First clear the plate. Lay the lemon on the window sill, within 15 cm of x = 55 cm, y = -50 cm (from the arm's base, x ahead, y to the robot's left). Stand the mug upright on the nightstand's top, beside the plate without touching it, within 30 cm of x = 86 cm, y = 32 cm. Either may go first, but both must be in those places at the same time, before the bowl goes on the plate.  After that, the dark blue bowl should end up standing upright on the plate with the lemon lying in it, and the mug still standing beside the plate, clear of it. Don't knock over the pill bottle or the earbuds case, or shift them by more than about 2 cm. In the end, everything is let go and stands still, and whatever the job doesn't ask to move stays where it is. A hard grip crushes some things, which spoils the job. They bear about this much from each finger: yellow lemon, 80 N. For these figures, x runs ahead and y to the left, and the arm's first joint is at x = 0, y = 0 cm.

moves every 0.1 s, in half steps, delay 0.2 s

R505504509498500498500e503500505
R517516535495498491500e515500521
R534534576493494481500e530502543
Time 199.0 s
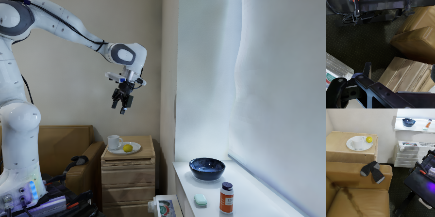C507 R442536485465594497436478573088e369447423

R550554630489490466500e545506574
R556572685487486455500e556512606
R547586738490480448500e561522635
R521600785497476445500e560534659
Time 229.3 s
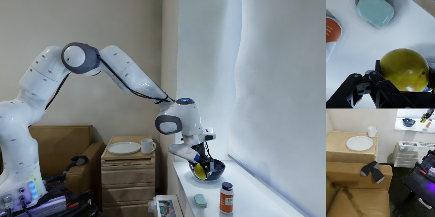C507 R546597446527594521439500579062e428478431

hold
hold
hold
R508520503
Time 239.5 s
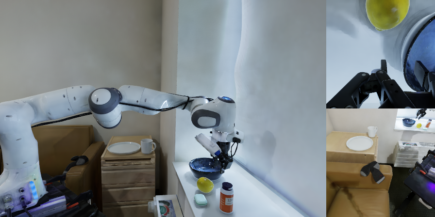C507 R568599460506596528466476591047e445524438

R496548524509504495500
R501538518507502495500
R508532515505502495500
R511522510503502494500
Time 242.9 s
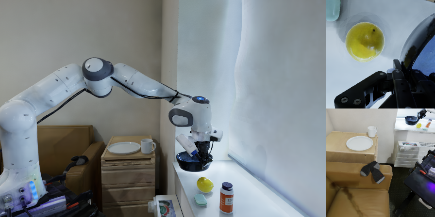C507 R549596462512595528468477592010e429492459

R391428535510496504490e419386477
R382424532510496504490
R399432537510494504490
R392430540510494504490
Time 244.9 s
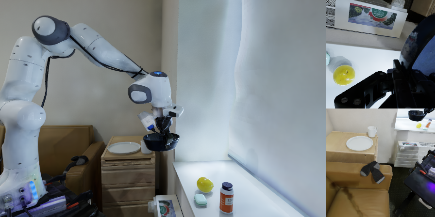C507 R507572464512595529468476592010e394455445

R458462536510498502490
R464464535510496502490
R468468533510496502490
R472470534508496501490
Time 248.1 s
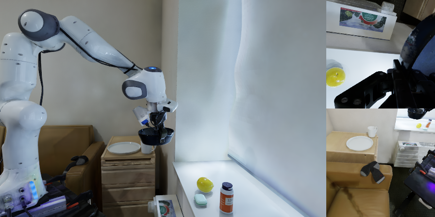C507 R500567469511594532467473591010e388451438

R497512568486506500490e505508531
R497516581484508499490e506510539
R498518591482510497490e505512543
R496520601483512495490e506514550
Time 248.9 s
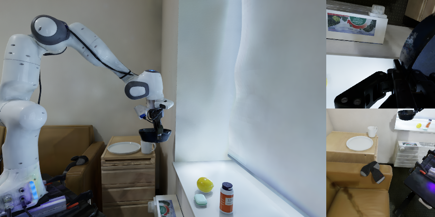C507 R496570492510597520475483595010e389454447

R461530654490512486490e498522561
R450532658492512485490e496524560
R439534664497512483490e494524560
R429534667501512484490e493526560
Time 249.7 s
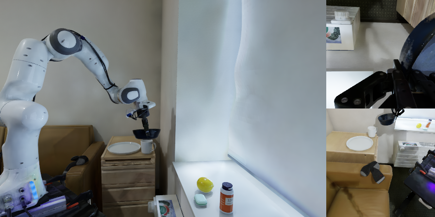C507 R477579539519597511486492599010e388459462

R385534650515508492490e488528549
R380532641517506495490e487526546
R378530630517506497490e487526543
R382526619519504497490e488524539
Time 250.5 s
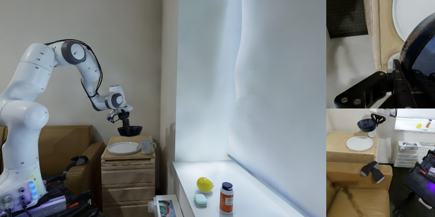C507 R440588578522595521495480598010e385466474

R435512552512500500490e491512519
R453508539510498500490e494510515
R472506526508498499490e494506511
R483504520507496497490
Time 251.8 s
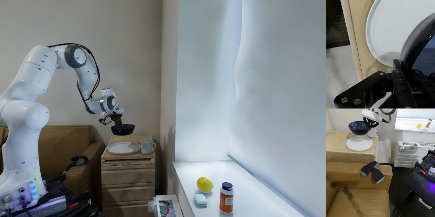C507 R425590589521594528496472596010e383469478

R503498494
R499498494
R497498495
R497498495
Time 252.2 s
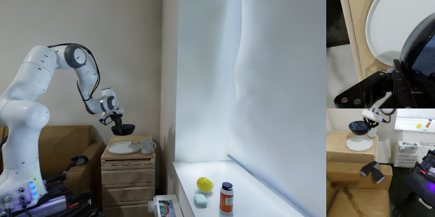C507 R426591589522594528496472596010e383469478

R496496497
R498496498
R498496498
R500496498
R502516502
R503536505
R504558511
R507578517
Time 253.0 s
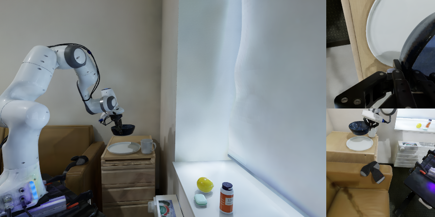C507 R426591589522594528496472596010e383469479

R508590524
R511594530
R513592534
R514586537
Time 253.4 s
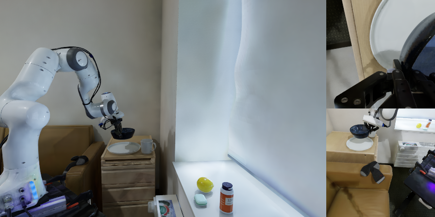C507 R425600588521594527496473596010e384473482

R515568535
R513560532
R512552528
R512546526
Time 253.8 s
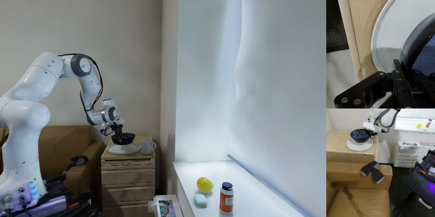C507 R426610590521594527496473596010e385479487

R510542524
R511536522
R509534520
R509534518
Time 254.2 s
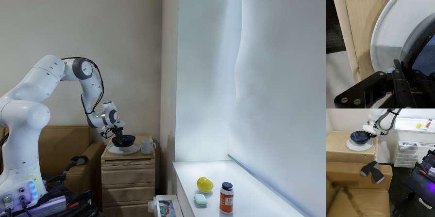C507 R426615591521594527496473596010e386482490

R507536517
R507536517
R507532517
R507526517
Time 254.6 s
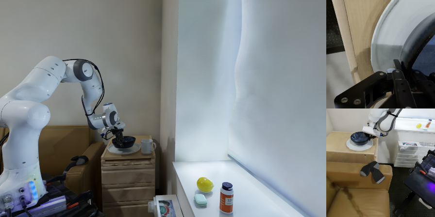C507 R426617591521594528496473596010e386484491

R510520516
R510518516
R510516516
R508516513
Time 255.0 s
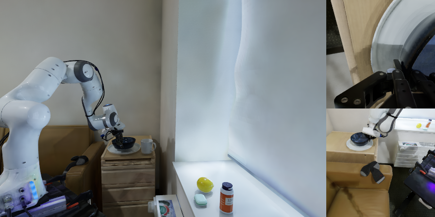C507 R426619592521594528496473596010e386486492

R505514509
R501508504
hold
hold
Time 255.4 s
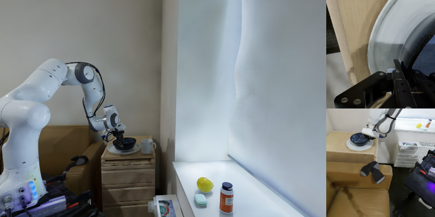C507 R427620593522594528496472596010e387488493

R499500496
R499500496
R499500496498500502534
R499500496498500502534
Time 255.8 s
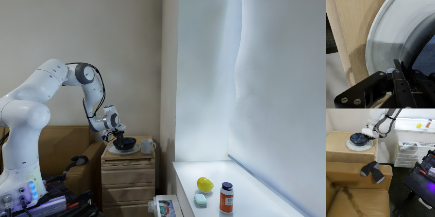C507 R428621594522593528496472596010e387488493

R499500496498500502533
R497504491498500502524
R496508485496500501514
R496510485496500501505
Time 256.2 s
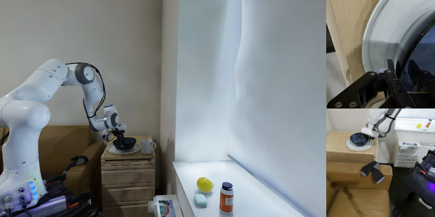C507 R428619595522593529495471596034e387488493

R496510485
R496508487
R497504491
R497500495
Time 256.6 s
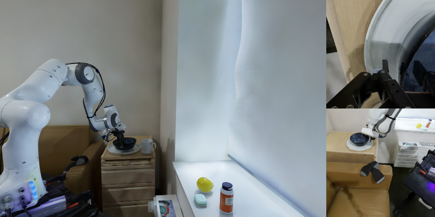C507 R428620594522593528496472596043e387488493

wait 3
R496486497
R493474493
R490460488
R488450484
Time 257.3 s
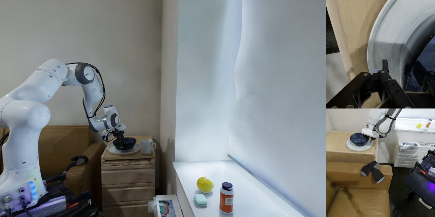C507 R428621593522594528496473596043e386488493

R488438476
R487428470
R501420443500500500540
R517414420500498500540
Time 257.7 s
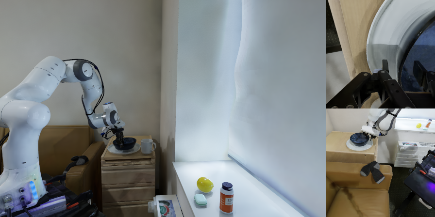C507 R427614592522594528496472596043e386483490

R525428419500498500540
R526446427498498500533
R517464446500496502523
R508476461500496502514
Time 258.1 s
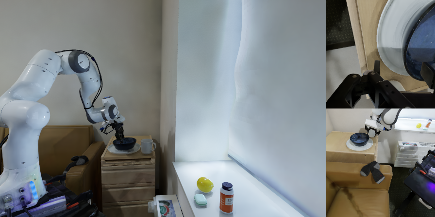C507 R429604584522594528497472596070e385474483

R504484472
R505486479
R507486483
R508484485
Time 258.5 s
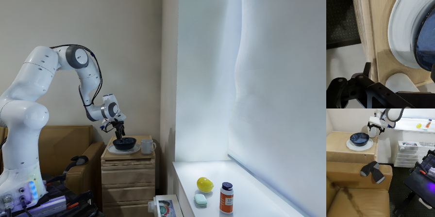C507 R431600578521594527497473596088e386469478

R508484485
R508486491
R505488495
R502492498
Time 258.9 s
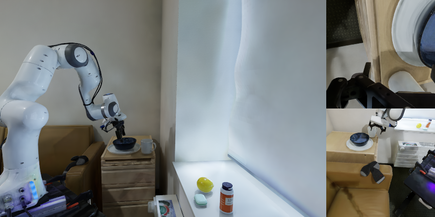C507 R432599576521594527497473596088e386468476

R502492500
R502494500
R502494502
R502494502
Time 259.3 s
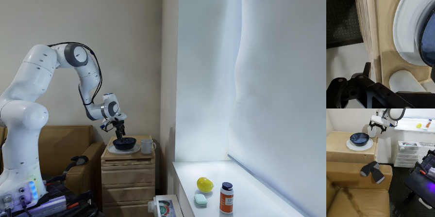C507 R432599575521594527497474596088e386468476

R502496502
hold
hold
hold
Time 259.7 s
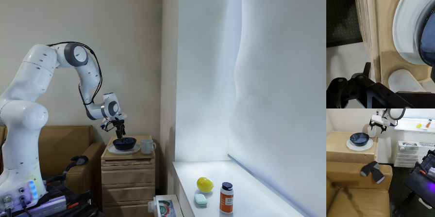C507 R433598575521594527496473596088e387467475

hold
hold
hold
hold
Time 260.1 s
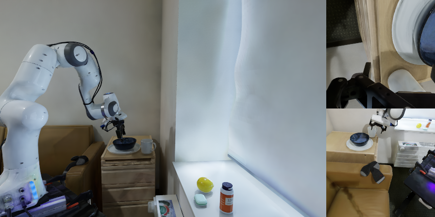C507 R433598575521594528496473596088e387467475

R504500499e500500502
R515500496e502502500
R532500491498498498500e508502499
R553500482497496495500e515502496
R577500474495496495500e523504494
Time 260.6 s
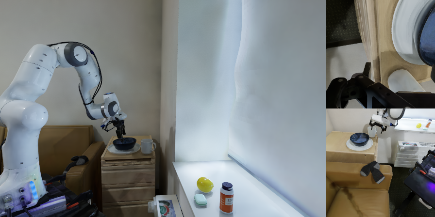C507 R433598575521594528496472596088e387467475

R597498465495494493500e530506493
R612498457493494493500e536508490
R625498451491492492500e540510488
R636498445491492492500e545512487
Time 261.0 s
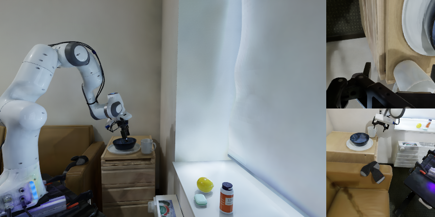C507 R443598570522594527493474596088e390467473

R646498434489490494500e549514486
R652502425487488494500e551516484
R658504414486488496500e555520483
R659508404486486496500e558522479
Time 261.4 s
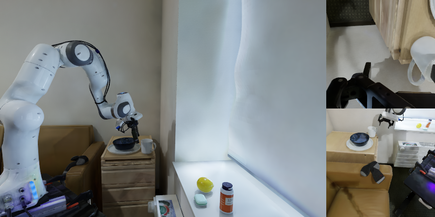C507 R463596559524594525488478597088e396467469

R661510394486486496500e560524477
R658512384486484498500e563524474
R656512375486484498500e562526469
R651510368488484498500e562526465
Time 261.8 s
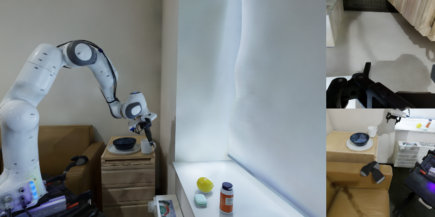C507 R487595542526594521481483597088e404468464

R644510361488484498500e561526461
R636510356490482498500e560526457
R627510352490482498500e556526454
R619508351492482499500e554526452
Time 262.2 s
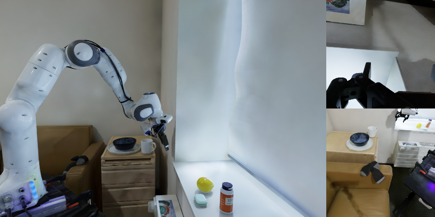C507 R509595518527595518474489596088e411469457

R609508351494482499500e550526451
R598508354494482499500e546526451
R589508358494482499500e544526452
R580508365496482499500e540526452
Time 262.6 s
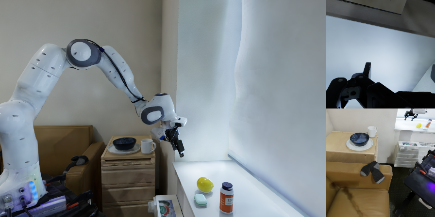C507 R526594492528595516466494594088e417471448

R571508372496484499500e538526455
R564510381496484497500e535524457
R556510391498486498500e531524460
R547510406498488498500e528524464
